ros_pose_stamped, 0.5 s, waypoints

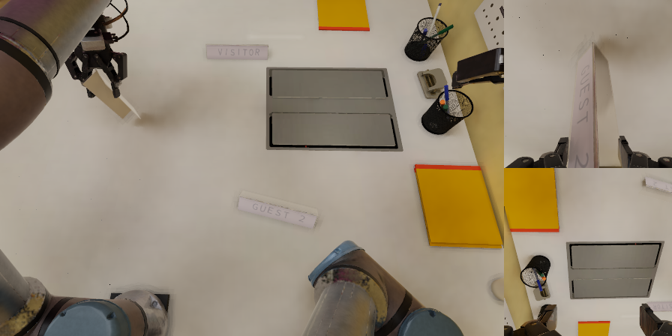R 374 -332 412, 46 3 -89, 0 100 4, 88. L 519 385 179, -59 1 -80, 0 -100 -1, 56. Camera 76 2 765, 39 2 -92, 2 -100 -1
right_pose: {position: {x: 0.3736, y: -0.3318, z: 0.4115}, orientation: {x: 0.005, y: 0.971, z: 0.017, w: 0.238}}
right_gripper: {position: 0.0876}
left_pose: {position: {x: 0.5194, y: 0.3854, z: 0.1794}, orientation: {x: -0.950, y: -0.001, z: 0.313, w: 0.003}}
left_gripper: {position: 0.0560}

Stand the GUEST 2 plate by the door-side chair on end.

left_pose: {position: {x: 0.5211, y: 0.3855, z: 0.1623}, orientation: {x: -0.919, y: 0.000, z: 0.394, w: 0.000}}
left_gripper: {position: 0.0346}
